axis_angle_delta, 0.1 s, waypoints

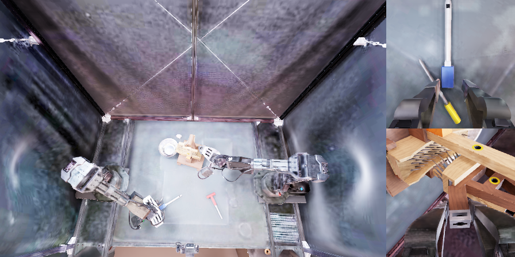R 168 -52 172, 51 57 -64, 17 66 73, 22. L -131 162 35, 10 -16 -98, -85 -53 0, 31. Camera -165 3 1142, 42 -1 -91, 1 -100 1

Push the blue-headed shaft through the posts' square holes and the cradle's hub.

right position: -0.2 -0.4 -1.3; rotation: -0.64 0.77 -0.01 1.4; gripper: 1.0
left position: 0.3 -0.1 -0.9; rotation: 0.63 -0.71 0.30 0.7; gripper: 3.2
